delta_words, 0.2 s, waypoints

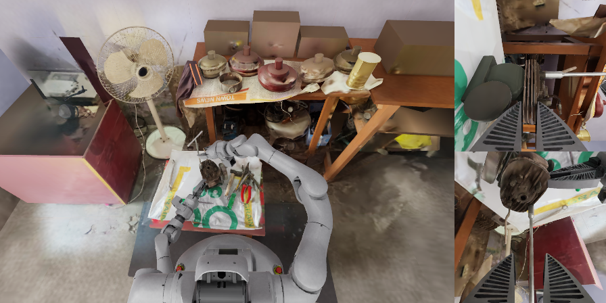R -160 964 769, -61 66 45, -60 -1 -80, 50. L -172 1164 701, 47 0 89, 0 -100 0, 23. Camera 1290, -2 78 63, 100 3 0

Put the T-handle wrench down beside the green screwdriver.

R left 1 away 1 tipaway 0 open 2 L close 23
